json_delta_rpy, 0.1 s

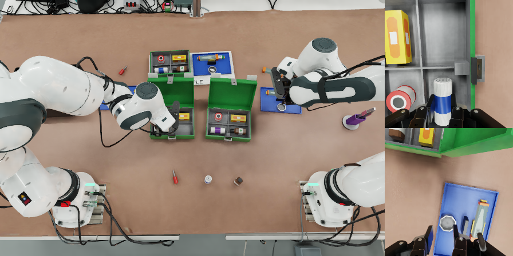R 372 -372 120, 0 -1 -100, 100 10 0, 33. L 270 178 33, 0 -1 -100, -100 3 0, 26. Camera -99 25 1034, 35 1 -94, 0 -100 -1

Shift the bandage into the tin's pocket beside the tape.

{"right": {"grip": 0.38}, "left": {"grip": 0.05}}
